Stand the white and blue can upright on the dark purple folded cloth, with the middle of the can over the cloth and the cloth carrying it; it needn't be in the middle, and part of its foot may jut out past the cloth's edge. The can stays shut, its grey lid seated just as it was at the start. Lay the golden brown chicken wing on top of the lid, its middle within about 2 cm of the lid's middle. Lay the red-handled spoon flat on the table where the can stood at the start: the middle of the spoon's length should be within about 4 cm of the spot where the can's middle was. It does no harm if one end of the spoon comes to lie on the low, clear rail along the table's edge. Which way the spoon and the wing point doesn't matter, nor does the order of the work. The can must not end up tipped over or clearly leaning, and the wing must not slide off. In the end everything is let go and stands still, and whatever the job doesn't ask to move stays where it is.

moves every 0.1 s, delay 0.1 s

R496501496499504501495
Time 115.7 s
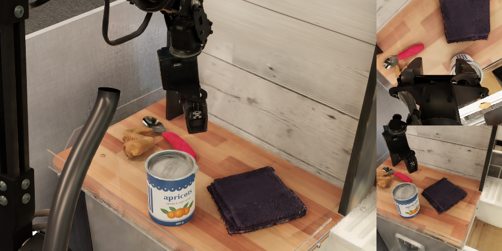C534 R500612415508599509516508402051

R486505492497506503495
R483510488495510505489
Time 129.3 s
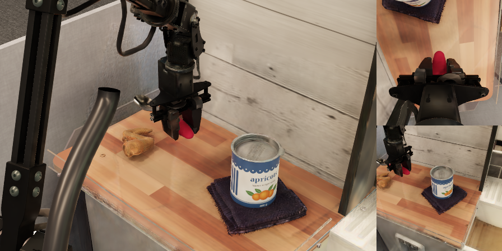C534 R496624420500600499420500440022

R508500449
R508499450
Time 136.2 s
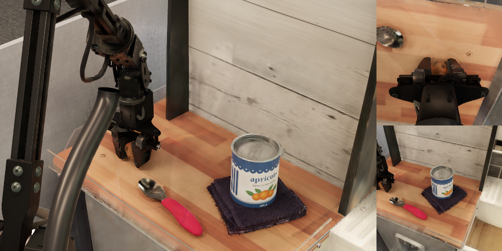C534 R477637428500600497419501559025

R501469507
R501473506
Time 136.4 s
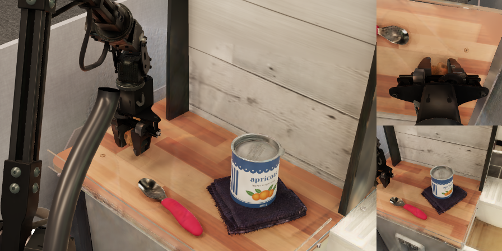C534 R478631429500600498419501559025

R500485503
R500493503
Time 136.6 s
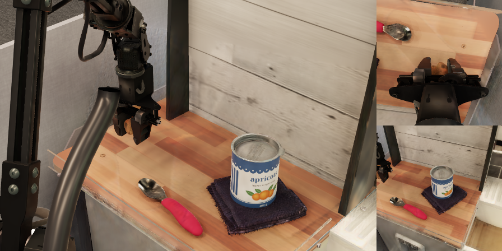C534 R478628430500600499419501559025

R500496503
R500497502
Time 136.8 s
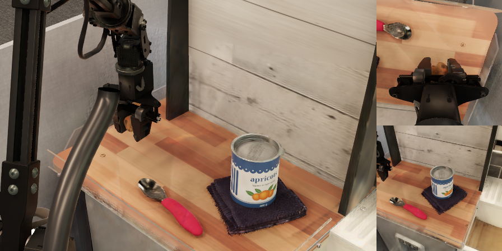C534 R478627430500600499419501559025

R500497502
R500497501
R500497501
R500498501
hold
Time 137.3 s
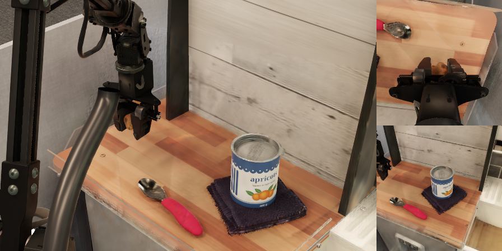C534 R478627430500600499419501559025

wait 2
R508495493
R516492485
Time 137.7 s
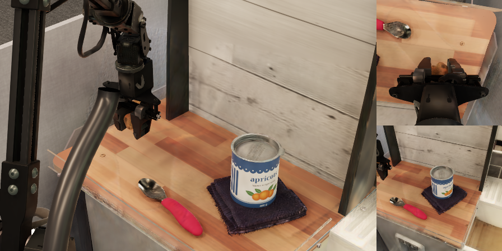C534 R478625430501600501419500558025

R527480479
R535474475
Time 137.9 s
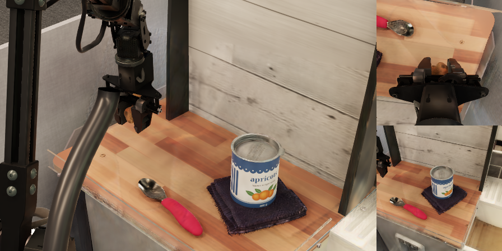C534 R480622427500600500418500557025

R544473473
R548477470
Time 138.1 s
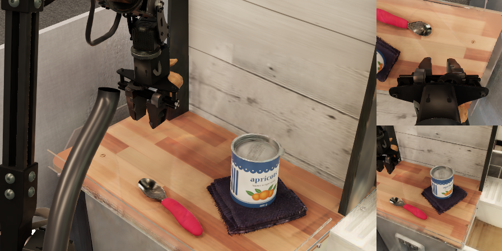C534 R488616422501600501418500557020

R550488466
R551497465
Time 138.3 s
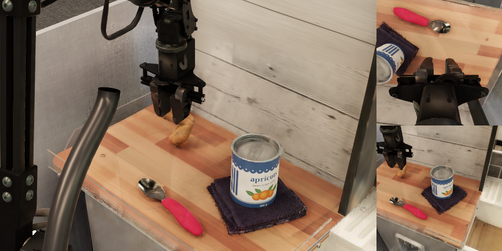C534 R500612414501600501417500556019

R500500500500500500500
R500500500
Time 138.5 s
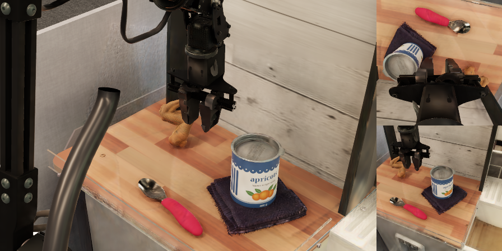C534 R503612412501600501421500561019

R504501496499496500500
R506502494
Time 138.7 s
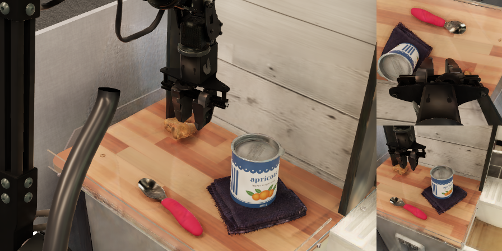C534 R501612413501600501417500556019

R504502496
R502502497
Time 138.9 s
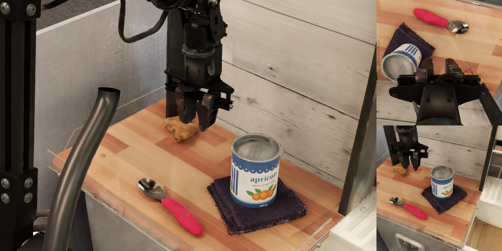C534 R501612413501600501417500556019

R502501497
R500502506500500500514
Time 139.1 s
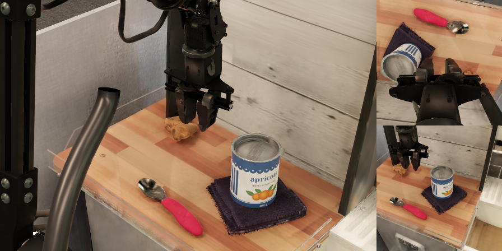C534 R501612413501600501417500556019

R497501515500499500506
R492514523499498501512
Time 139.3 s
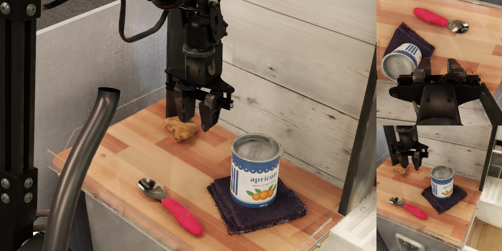C534 R502612414501600501417500556029

R490530528499498501510
R485537533498496501513
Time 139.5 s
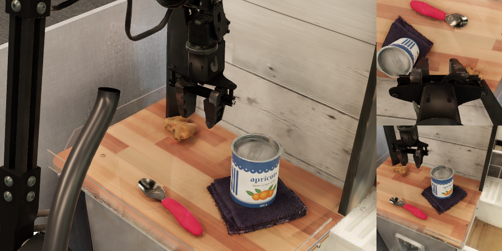C534 R501617419501600500417500556037

R484538536498496501508
R484532536499496500500
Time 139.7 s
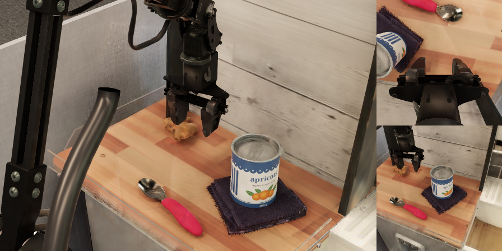C534 R499625429500600499416501554044

R485526533499497500500
R488516525
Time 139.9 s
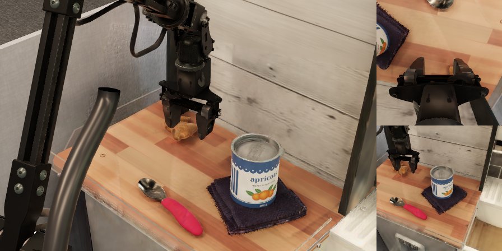C534 R497628434500600500415500553044

R491510517500498500500
R494505508
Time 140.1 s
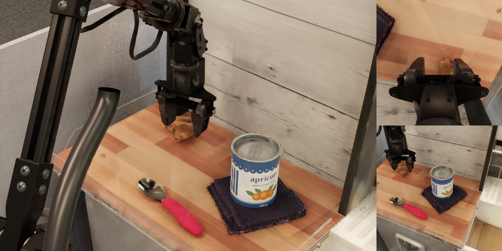C534 R496630438501600500414500551044

R497502503
R497501501
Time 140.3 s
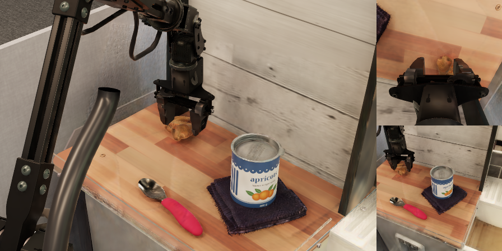C534 R496630438501600500414500551044

R497502501
R497502501
R497502501
R498501501
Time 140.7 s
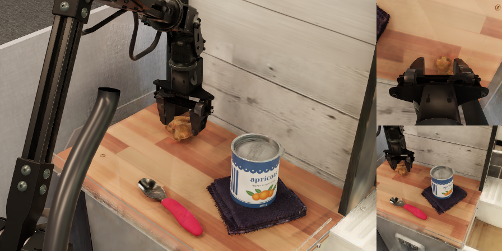C534 R496631438501600500414500551044

hold
hold
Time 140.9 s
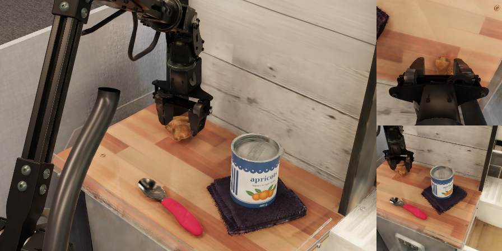C534 R496631438501600500414500551044

hold
R498507502
R497513504
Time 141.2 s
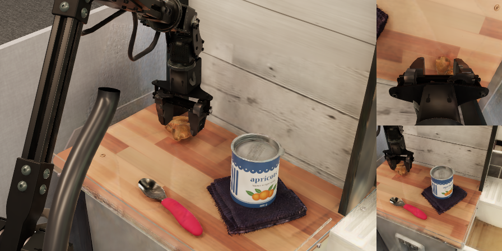C534 R495631439500600500414501551044

R497519502499499501500
R498521502
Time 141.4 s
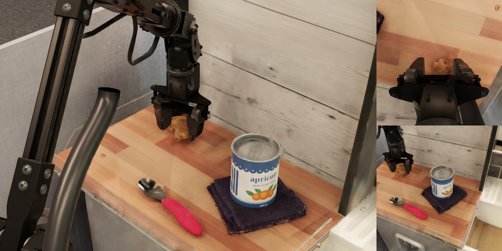C534 R495636439500600498414501551044

R499517501
R499512499
